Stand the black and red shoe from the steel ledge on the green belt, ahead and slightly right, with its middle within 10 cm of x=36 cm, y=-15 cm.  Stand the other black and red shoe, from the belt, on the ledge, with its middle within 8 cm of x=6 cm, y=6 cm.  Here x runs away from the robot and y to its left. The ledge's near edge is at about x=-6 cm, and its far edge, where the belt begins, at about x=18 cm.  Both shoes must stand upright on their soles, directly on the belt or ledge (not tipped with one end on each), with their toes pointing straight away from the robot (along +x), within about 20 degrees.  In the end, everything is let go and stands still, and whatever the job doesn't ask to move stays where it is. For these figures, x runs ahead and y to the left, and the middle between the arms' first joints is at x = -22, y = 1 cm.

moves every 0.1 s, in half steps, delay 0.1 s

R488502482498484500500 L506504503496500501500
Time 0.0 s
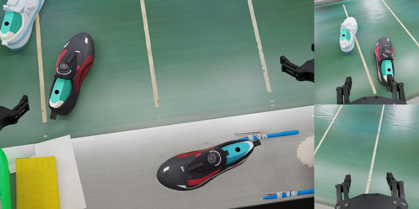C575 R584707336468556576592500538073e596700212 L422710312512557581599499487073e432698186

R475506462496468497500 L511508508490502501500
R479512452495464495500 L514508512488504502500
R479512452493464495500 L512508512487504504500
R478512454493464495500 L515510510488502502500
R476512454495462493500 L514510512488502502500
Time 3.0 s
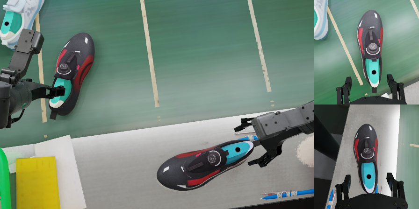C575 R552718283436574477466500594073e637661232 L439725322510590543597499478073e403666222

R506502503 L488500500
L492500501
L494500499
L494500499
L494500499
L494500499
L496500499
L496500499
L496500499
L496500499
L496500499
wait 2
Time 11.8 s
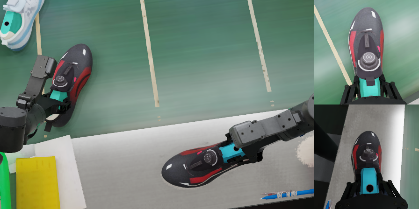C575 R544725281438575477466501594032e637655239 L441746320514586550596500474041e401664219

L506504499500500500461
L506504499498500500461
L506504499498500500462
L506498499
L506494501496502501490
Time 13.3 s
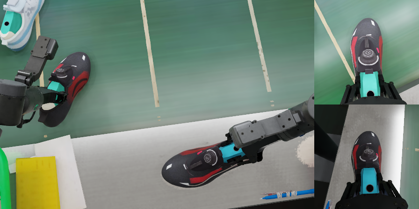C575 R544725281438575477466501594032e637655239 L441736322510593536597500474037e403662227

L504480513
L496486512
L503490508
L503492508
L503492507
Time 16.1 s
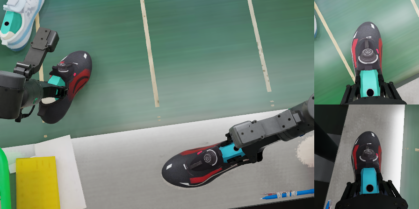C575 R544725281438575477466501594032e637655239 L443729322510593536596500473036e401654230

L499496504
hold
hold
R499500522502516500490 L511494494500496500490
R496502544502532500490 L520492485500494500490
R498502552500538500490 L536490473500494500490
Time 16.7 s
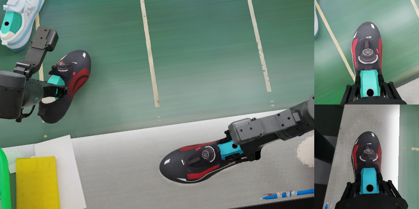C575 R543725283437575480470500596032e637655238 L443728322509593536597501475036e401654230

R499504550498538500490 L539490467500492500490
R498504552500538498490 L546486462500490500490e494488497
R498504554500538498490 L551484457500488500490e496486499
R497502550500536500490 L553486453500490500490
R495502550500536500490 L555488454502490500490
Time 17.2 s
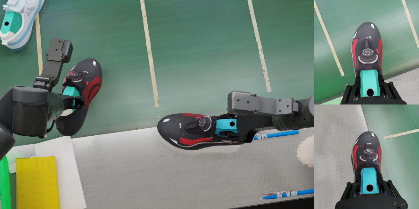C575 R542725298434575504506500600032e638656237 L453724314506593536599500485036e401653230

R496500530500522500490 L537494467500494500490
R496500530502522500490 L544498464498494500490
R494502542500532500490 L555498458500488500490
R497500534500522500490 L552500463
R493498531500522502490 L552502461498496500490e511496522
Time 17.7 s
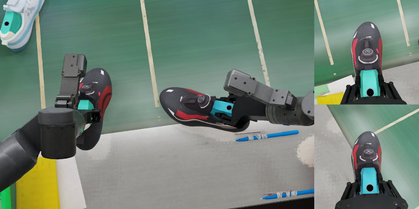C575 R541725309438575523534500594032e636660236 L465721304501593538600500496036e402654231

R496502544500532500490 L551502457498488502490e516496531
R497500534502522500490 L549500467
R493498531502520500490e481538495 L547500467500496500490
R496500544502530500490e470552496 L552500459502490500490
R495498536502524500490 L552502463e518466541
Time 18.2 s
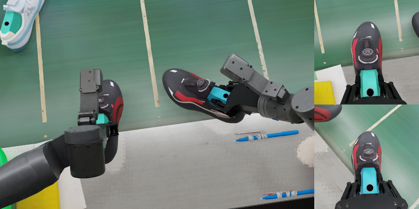C575 R540726318445575536555500584032e632667236 L474721295497593537600501507036e405653237

R495500532500524502490 L546500464500496500490
R498500544500532500490 L548498463500488502490
R497498536502524500490 L545500466
R494500538502524500490 L539502469504498503490
R497502548500534500490e448546509 L544508460504490503490
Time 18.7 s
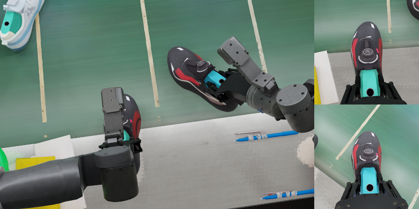C575 R539726327455575548573500569032e623678236 L485721287495593537599500515036e413644248

R496500558502540500490e434552510 L550522451504496503490
R494498558502538500490 L537532457508500503490
R494504556502538502490 L522542461510500503490
R494510554502538502490 L517544464510504503490
R496532538500534500490 L511542469508504503490
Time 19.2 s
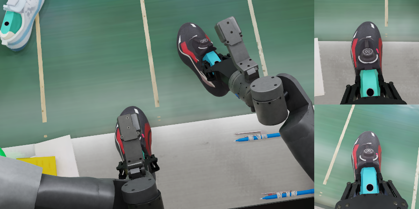C575 R538727341473574561592500540032e606691238 L493728278491590543598499521036e425639259

R498544524500528500490e457516504 L508538471506502503490e547500525
R500538512500520500490e485504504 L505528479e541492520
R504532503501508496490 L502522484501504504490
R502526498 L499520490
R503526494 L500520488502502502490
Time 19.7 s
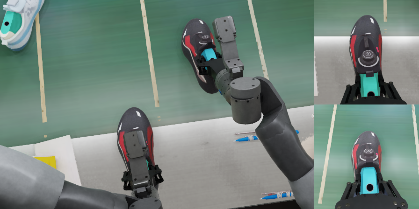C575 R538736345484574565597501523032e596695238 L495734273491587548598499520036e434639263

R507526493 L500518488e532494513
R507526491 L499514490502500502490e532488513
R508528489 L501510496
R510526489 L501510494
R510526489 L501512494
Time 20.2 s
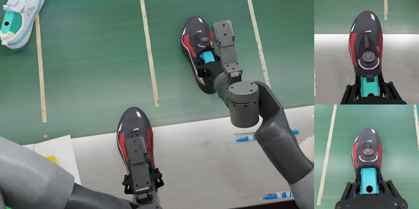C575 R538738345484573566597501523032e597695237 L495736272490586549598499520035e438638265

R508526489 L501514492502502502490
R508528489 L501514492e523500507
R507522491 L499510492e517496507
R507516493 L499506494
R507510495 L499508494
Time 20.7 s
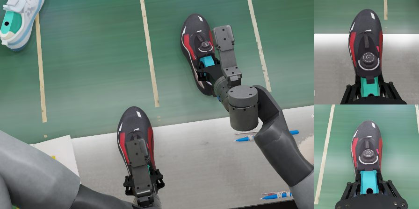C575 R538741344484574566597501523032e598695236 L496737272490586551598499520035e441638266

R507510497 L499508494
R507508497 L499506494
R507508497 L499506494
R505506497 L499508494
R504506499 L499508494
R504506499 L499506494
R505506497 L499506494
R504506499 L499508494
R504506499 L499508494
R504506499 L499506494
R504506499 L499506494
R504506499 L499508494
R504504499 L499508494
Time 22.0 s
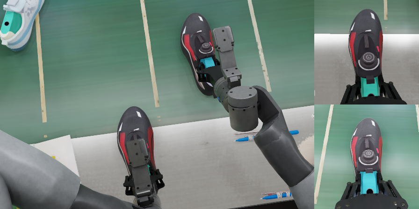C575 R538742343485574565597500523031e598695236 L496737272490586551598499520035e441638266

R504502499 L499506494
R504502499 L499506494
R502502498 L499508494
R502502498 L499508494
R504502499 L499506494
R504502499 L499506494
R502502498 L499508494
R502502498 L499508494
R502502498 L499506494
R502502498500502500540 L499506494498502502538
R504502499500502500540 L499508494498502502538
R500502498500500500536 L499506496500502502533
R498500500500500500516 L499506496500502502514
L499506494
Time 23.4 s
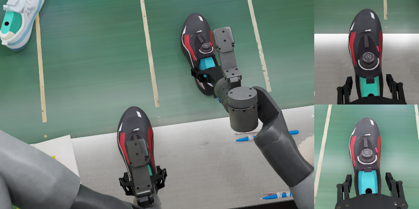C575 R539743343486574566597499522070e598695236 L496737272490586551598499520071e441638266

L499506496
L499506496
L499506496
R499482496 L499488494
R501464492 L499470492
R499442490 L500450498
R500434486 L497440508
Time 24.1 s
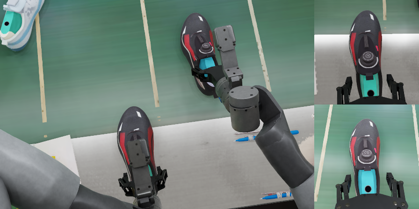C575 R540738342486575565598499522072e598695236 L496733271490586551598500519071e440635266

R501426482 L495436521
R503426478e508498497 L494436529
R503430478e512494502 L491442533
R507434483 L491448535
R503460492 L495472521
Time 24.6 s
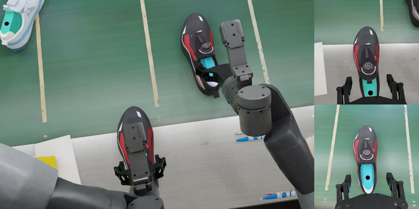C575 R540722337486575565598499522072e598695234 L495718277490586550598500518071e433626263

R498484498 L499490510
hold
hold
L496504499
L496504499
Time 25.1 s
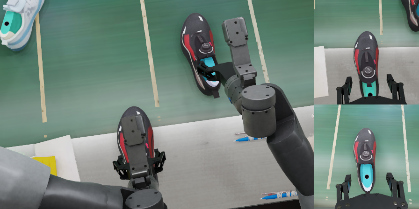C575 R541718336486574566598499522072e597696234 L495715279490586551598500519071e431624262

L498504500
L498502500
L496502499
L498504498
L498504498
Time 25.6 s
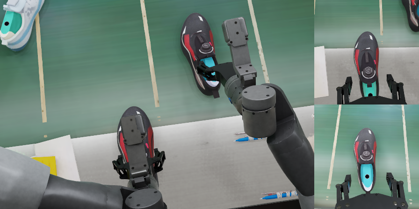C575 R541718336486574566598499522072e597696234 L494715279490586551598500519071e431624262

L498502498
L498502498
L498504498
L498504498
L498502498
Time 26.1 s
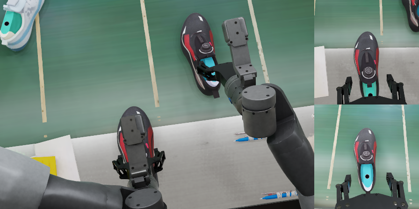C575 R541718336486574566598499522072e597696234 L494715279490586551598500519071e431624262

L498502498
L498504498
L498504498
L498502498
L498502498
L498504498
L498504498
done
